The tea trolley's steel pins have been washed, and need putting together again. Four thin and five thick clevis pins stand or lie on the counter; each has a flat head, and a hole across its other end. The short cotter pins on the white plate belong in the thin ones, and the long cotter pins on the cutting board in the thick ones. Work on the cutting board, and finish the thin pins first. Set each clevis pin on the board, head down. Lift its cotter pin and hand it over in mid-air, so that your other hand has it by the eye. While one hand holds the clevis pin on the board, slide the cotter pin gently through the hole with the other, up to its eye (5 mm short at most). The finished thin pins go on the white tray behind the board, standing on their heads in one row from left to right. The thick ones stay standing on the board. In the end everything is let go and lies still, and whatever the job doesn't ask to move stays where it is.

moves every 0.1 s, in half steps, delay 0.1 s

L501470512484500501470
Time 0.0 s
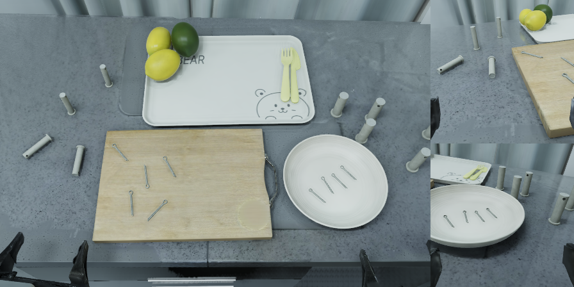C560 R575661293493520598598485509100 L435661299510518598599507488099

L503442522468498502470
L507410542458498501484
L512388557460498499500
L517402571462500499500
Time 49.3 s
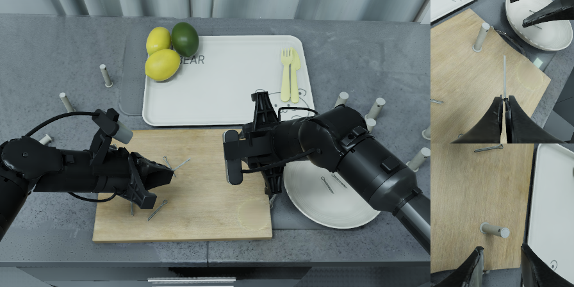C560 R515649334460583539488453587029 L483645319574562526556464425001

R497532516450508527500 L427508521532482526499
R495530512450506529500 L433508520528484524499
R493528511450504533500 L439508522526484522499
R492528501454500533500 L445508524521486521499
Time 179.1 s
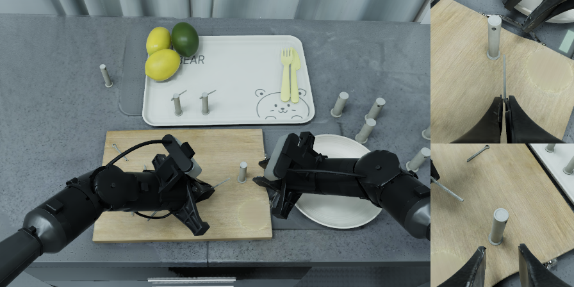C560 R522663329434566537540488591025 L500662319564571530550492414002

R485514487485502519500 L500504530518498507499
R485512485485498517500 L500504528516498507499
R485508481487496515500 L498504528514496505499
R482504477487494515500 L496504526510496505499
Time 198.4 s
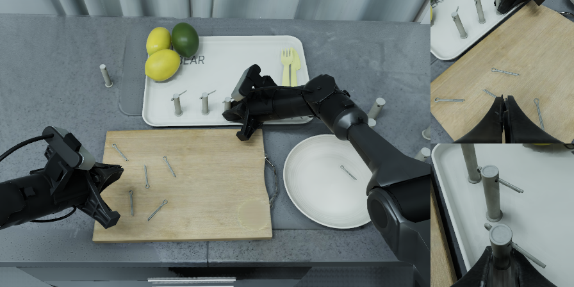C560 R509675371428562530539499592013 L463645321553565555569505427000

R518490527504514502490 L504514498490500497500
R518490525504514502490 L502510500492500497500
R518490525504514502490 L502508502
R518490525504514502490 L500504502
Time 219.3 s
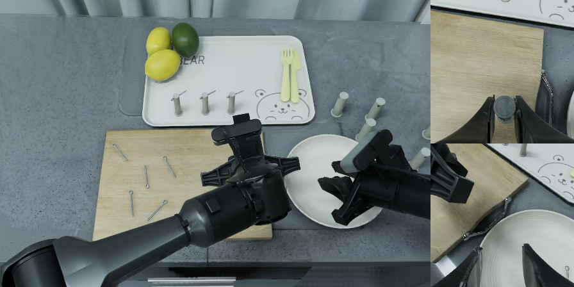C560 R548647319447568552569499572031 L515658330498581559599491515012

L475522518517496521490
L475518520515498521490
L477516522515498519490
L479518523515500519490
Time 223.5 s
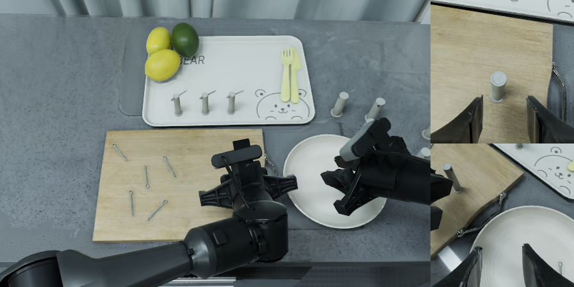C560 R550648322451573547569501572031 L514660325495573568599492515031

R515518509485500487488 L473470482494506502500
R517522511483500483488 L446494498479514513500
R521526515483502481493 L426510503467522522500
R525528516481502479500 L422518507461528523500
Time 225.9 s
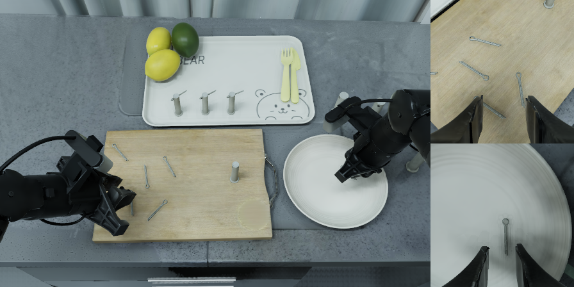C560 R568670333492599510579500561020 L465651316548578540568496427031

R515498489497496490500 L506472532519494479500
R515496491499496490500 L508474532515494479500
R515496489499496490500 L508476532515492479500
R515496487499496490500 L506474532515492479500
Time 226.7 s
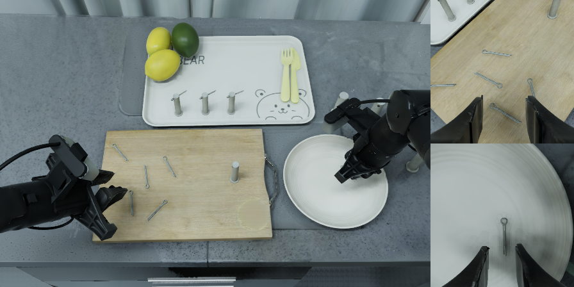C560 R569671333493599509579500561020 L462649317551571549565506424031

R513494487499496490500 L514482529501490480500
R513494487499496490500 L514482529501490480500
R511494489499498492500 L514486525501492482500
R507494491 L513486519501494484500
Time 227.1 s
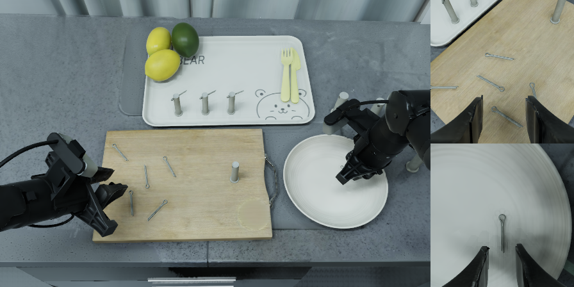C560 R570671333496600508578498562020 L462648319551569550567504426031

R504494494 L513486511501496488500
R502496498 L508490505499498492500
L506494502
L504498500
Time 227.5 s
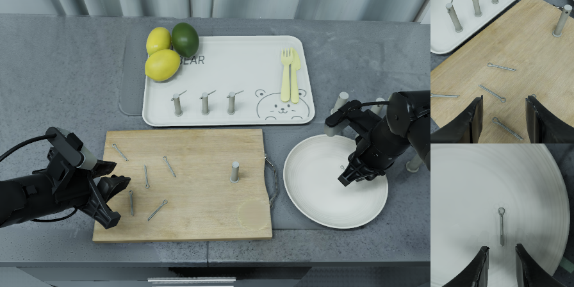C560 R570670332498600508578497562020 L463647321554566552569502427031

hold
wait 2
R498506502498500500493
R498512504498500500493
R496516506496500500500
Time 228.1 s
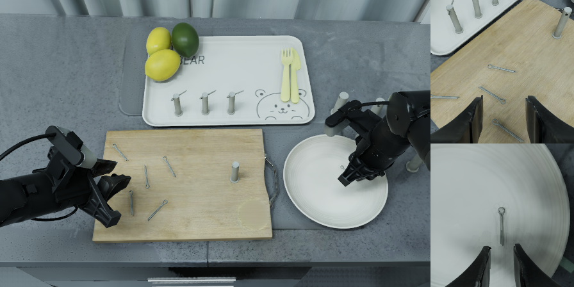C560 R570670332498600508578497562016 L463646321554566552569501427031

R497522508
R496518506494500500500
R497518508
R495518510494500500500
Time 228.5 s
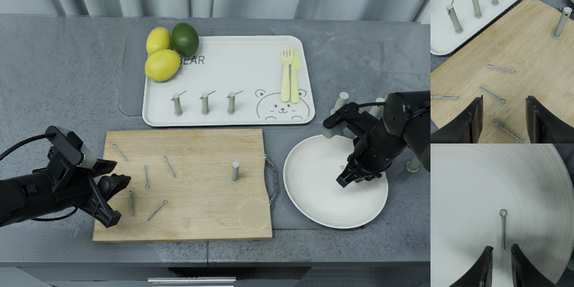C560 R570673332498600506578498562014 L464646321554566552569501427031

R495516512
R495514512
R497512508
R497512508
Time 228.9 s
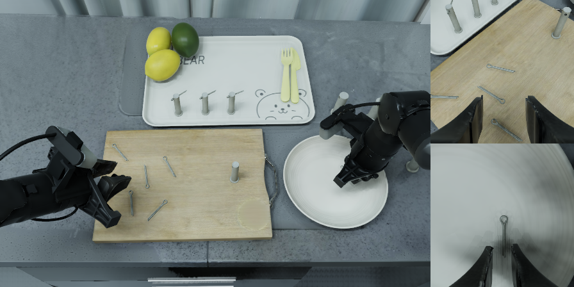C560 R570675332498600503578500562014 L464646321554566552569501427031

R497514508
R498516506
R498518506
R498516506
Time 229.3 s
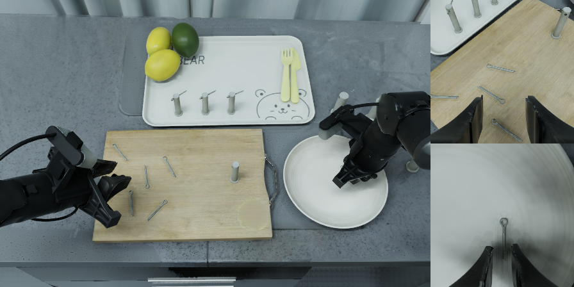C560 R570676332498600503578500562014 L464646321554566552569501427031

R498514504
R498510504
R498510504
R498508504
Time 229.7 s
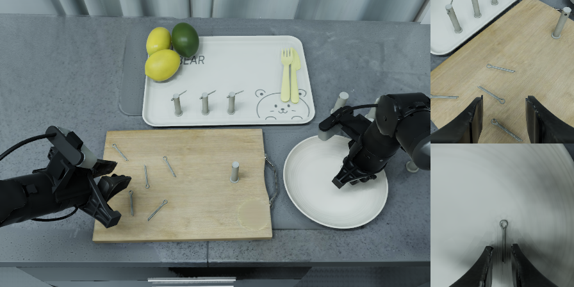C560 R570677333498600503578500562014 L464646321554566552569501427031

R498508504
R498506504
R498504502
R498504502
hold
hold
R500500500
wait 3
R500500500500500500486
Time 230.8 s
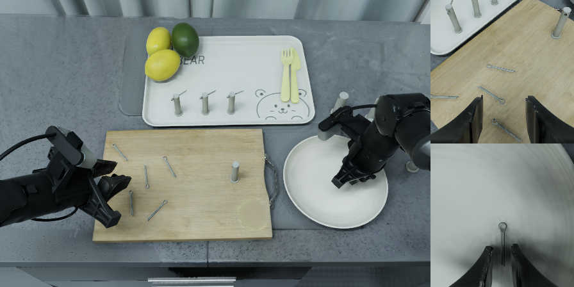C560 R570677333498600503578500562014 L464646321554566552569501427031

R500500500500500500486
hold
hold
hold
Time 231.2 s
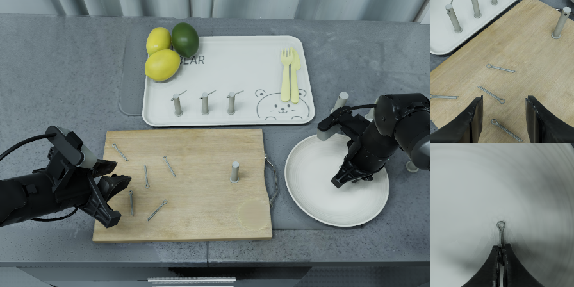C560 R569677333498600503578499562002 L464646321554566552569501427031

hold
R493482509506494500499 L512492501494502494488
R483464515512488499499 L522486503487502487488
R465458522520474499499 L532486504481504483493
R452452525526462496499 L538490503479504479500
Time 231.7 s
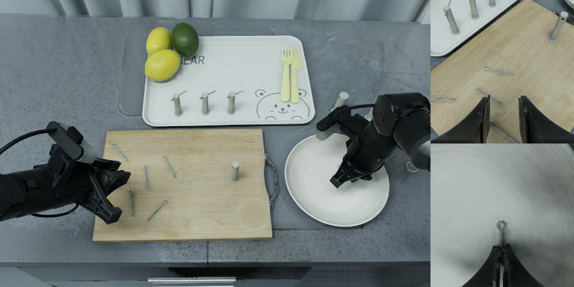C560 R568677333498600505577499564002 L465645322556567549568496427020

R444450526532456496499 L542494501477506479500
R439448524534454496499 L544496499477506479500
R439450518534452496499 L546496497476506477500
R439454512532452494499 L548496497478508477500
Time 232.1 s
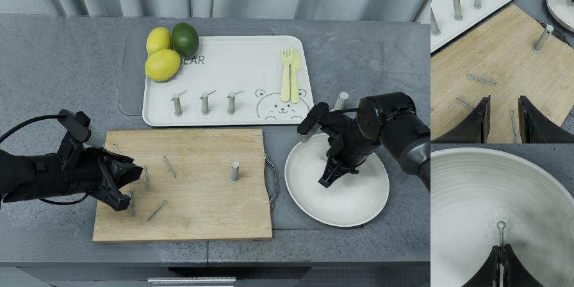C560 R559672337496598517561489579002 L470645323563566540566480427019

R436456508532452494499 L548496495478508477500
R436456508532454494499 L548496495476508477500
R434454506532454496499 L549494491476510477500
R434454504534454496499 L551494489476510477500
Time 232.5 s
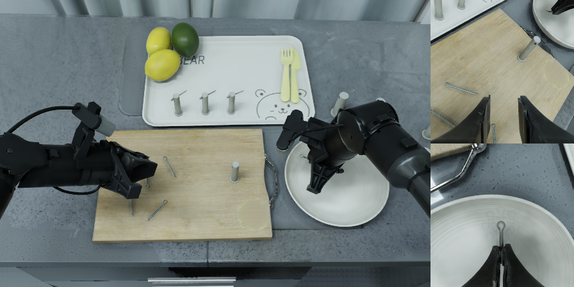C560 R547668337492595529536476590002 L477646325571563530562464430019

R432452502534452496499 L553492486476510477500
R432450500536452496499 L553492486476510477500
R432448498536454496499 L553492482476512477500
R430448497538454497499 L555492480476512477500
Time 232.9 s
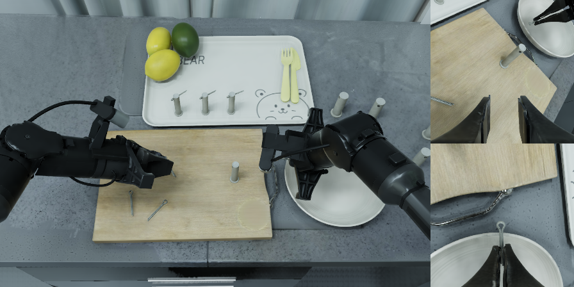C560 R538665336487592537515465592002 L483647325577560521557451433019

R429446493538454497499 L553490476479514479500
R429444491538454499499 L551488477481514481500
R429442489538454499499 L546486473483512483500
R427440487540454499499 L542486471485512483500
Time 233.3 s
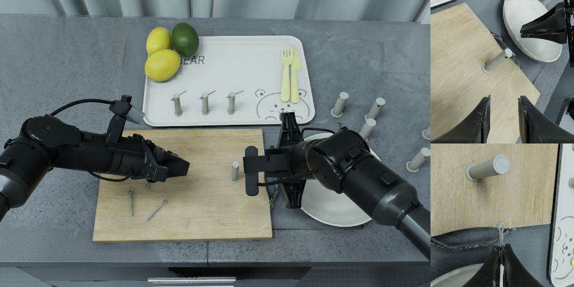C560 R528661333479587545491453588002 L490649325582556512551440438019

R429440485538456501499 L536486472487512485500
R437442484536460504499 L532484472491512487500
R451448491530470504499 L526482472493510488500
R457452493528476506499 L524480470495510488500
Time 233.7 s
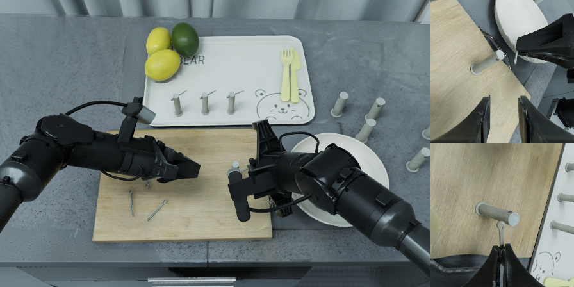C560 R519657329469581550471442576002 L494651324584554507547435441019

R462452495524480506499 L522480470495510490500
R466454496524482506499 L520480471495510490500
R468454498524484506499 L518482471495510490500
R472456500522486507499 L518480473497510490500
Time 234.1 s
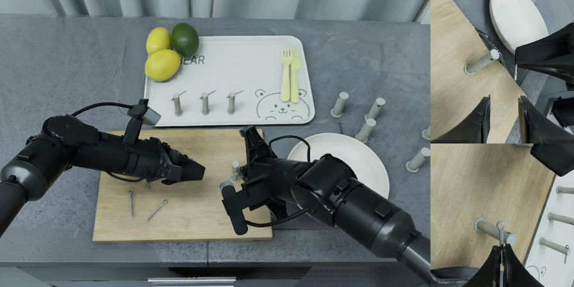C560 R514656326464578551464438569002 L496651324584553505546433442019

R474454502520486507499 L518480473497510490500
R478456503519488509499 L516478473497510490500
R476456504519490509499 L516478473497510492500
R474456502519490509499 L516478471499510492500
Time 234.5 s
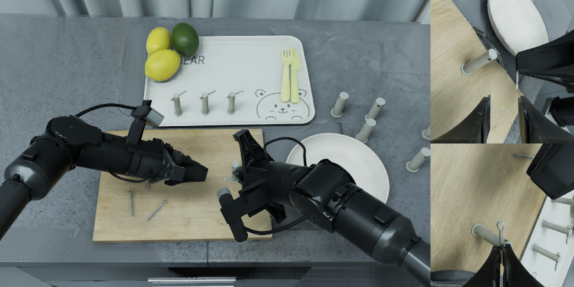C560 R512655325462577552458436564002 L497652323585553504545432442019

R476458502517492511499 L516478471499510492500
R480460505517494511499 L512480473499508492500
R484462507515496509499 L510478475499508492500
R485462509515496509499 L508480475499508492500
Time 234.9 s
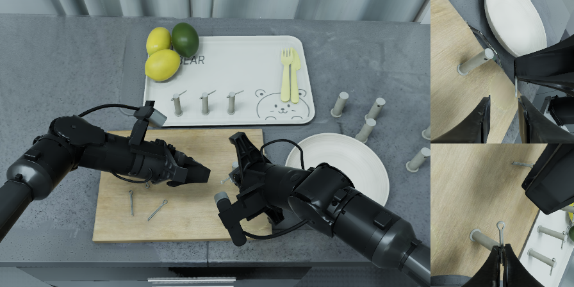C560 R511654324461576552457434562002 L498652323585553503544432442019

R487462509515496509499 L508480475499506492500
R487460509515496509499 L508478475499506492500
R489466509511498507499 L507482478499508492500
R492478507508498505499 L505486482500506494500
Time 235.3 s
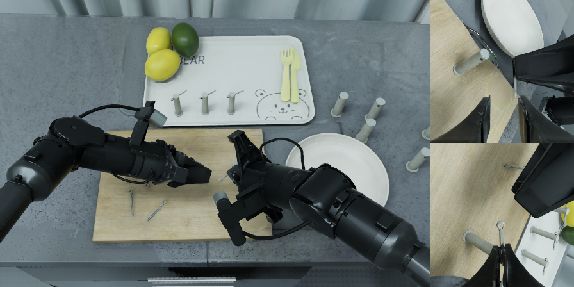C560 R510652324458573554458432560002 L499651322586551502543430442019

R494484506504500504499 L503490488
R496488504 L502494494
R498492502
hold
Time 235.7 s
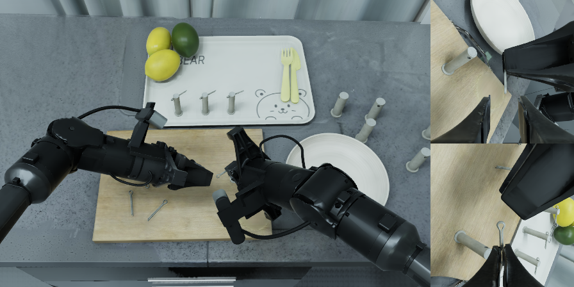C560 R509650325457571556459429558002 L499649320587549500540430441019

hold
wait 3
L506504500
L512506497
L512508497
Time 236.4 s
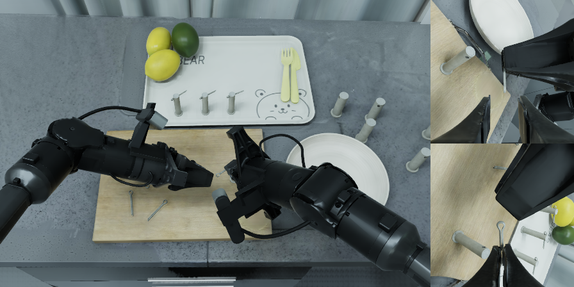C560 R509649325457571556459429557002 L500649319587549500540429441019

L512510503
L511512507
L513512509
L513514509
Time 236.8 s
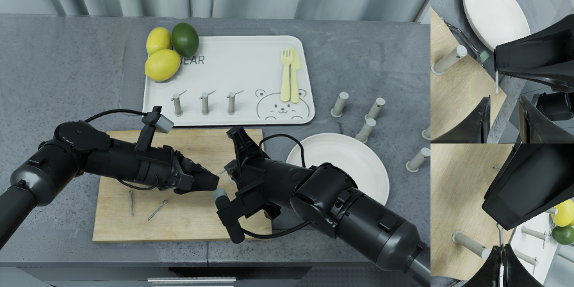C560 R509649325457571556459429557002 L502649318587549499539429441019

L507514510
L503512510
L501510510
L501510510
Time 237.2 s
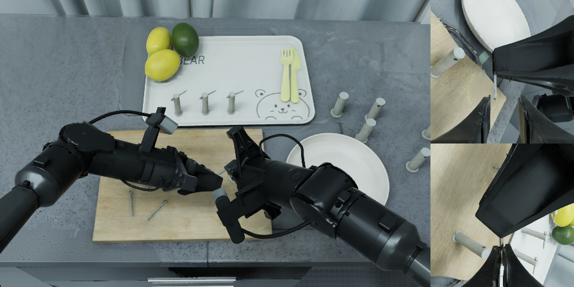C560 R509649325457571556459429557002 L503650318587549499539429441019

L499510510
L499510510
L499508508
L498504506
hold
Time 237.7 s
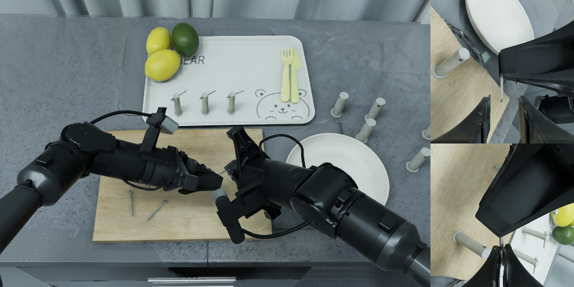C560 R509649325457571556459429558002 L503651319587549500540429441019

hold
hold
hold
L500500500500500500481
L500500500500500500481
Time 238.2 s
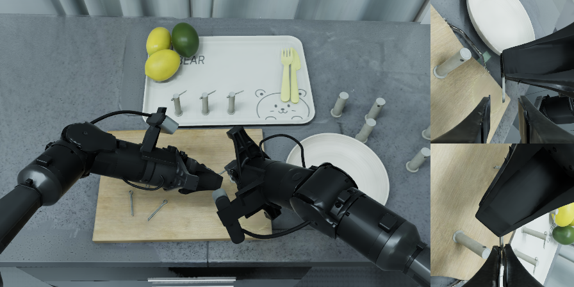C560 R509649325457571556459429558002 L503651319587549500540429441013

L500500500500500500494
hold
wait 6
R500502500500500500514
R500502500500500500513
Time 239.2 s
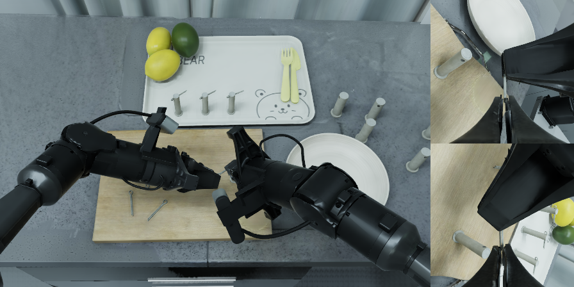C560 R509649325457571556459429558004 L503651319587549500540430441002

R500500500500500500509
hold
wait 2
R511488487498500502500
R522474472494502502500
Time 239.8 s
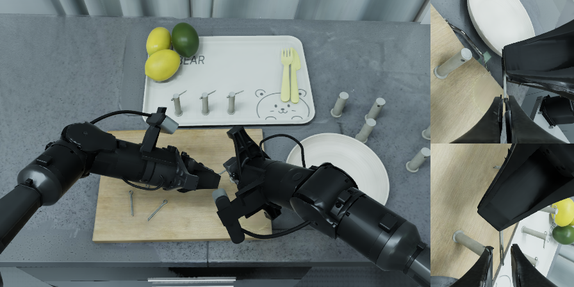C560 R509649325457571556459429558013 L503651319587549500540430441002

R526492470481508509500
R526520476467514514500
R519542483459518521512 L492508499509500507499
R515552485457518523512 L484518497519500515499
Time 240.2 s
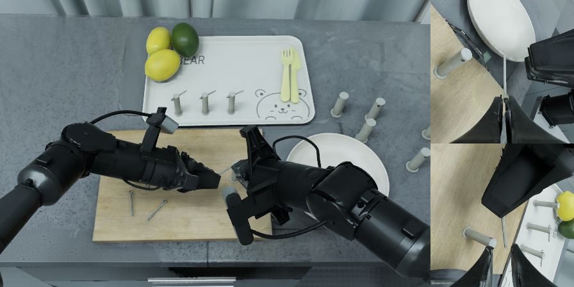C560 R512647321455573552467432566016 L503651319587550500540430441002

R511554485457520523507 L480526497528502522499
R507554486458520525500 L480528497534502526499
R505554488456520525500 L480528499536504526499
R503554490456522527500 L480528503536502526499
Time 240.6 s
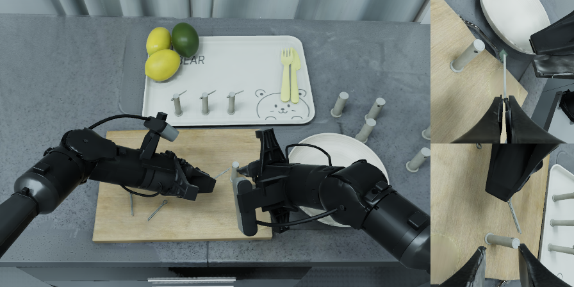C560 R514652320450575544485443581025 L501655319582557506546441434002

R501550492458522529500 L480526505538504526499
R502546494458522531500 L481524509540504525499
R500540498458524531500 L479522511540504525499
R500536502460526533500 L479520515540504525499
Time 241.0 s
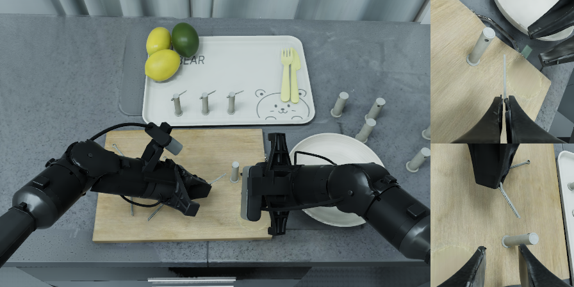C560 R515656320444574537504458591025 L498659319575565515550459424002

R500534504460526535500 L479516517542504525499
R500534506462526537500 L481514521542504525499
R501530510464528536500 L483510523541504521499
R501526510468526534500 L486508527537502520499
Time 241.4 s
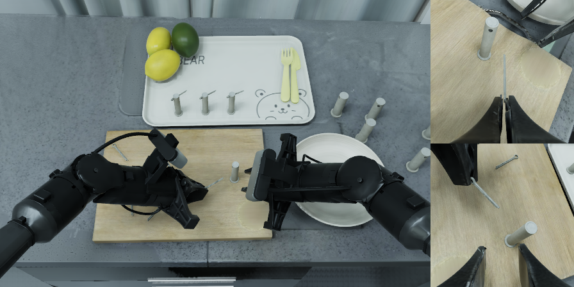C560 R516660323438570535524475594025 L497661319569569523551477417002

R500522506474520526500 L489504523531500516499
R498520502477514522500 L491502523527500512499
R496520500479512519500 L491500523525500510499
R496522498479510521500 L494500524525500510499
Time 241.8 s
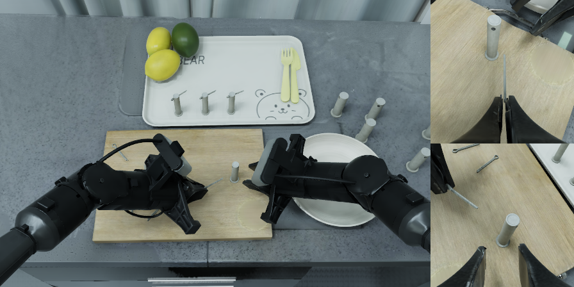C560 R518661326435566538539486591025 L497663320565570529550489414002

R496518494481506517500 L493498522521500509499
R493520492483504515500 L496498524519498509499
R489520493485504515500 L498500524517498509499
R489520489485500513500 L498500524515498509499
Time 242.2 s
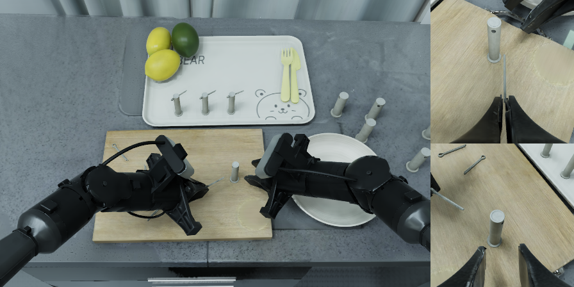C560 R519663329434564540546491588025 L497663320565570531549494413002

R489516487487498511500 L494500524514498507499
R489512483489496511500 L494498524512496505499
R489508481489496509500 L494498524512496505499
R489508481489496509500 L492498525512496505499
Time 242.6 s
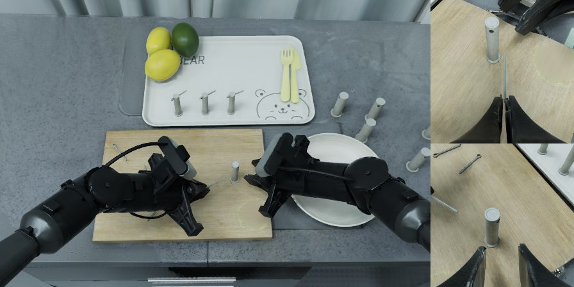C560 R519664330434563541548492588025 L498663320564570531548495413002

R489508481489496509500 L491498523512496505499
R489508481489494509500 L493496518510498505499
R489504485492494507500 L497498512508500503499
R491502489496496504500 L498498506
